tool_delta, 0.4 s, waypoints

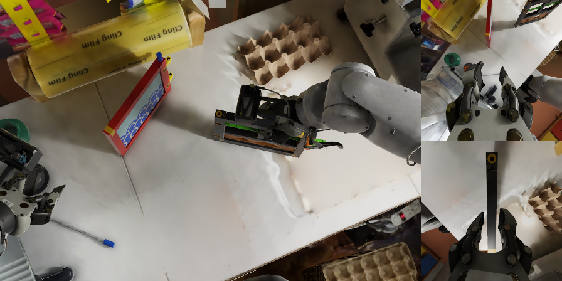R 112 914 325, -48 87 11, 21 -1 98, 32. L -268 748 160, 30 76 57, 89 0 -46, 32. Camera 1063, 0 95 30, 100 0 0

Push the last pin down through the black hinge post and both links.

R510488466500500490501 L500500499500500500501
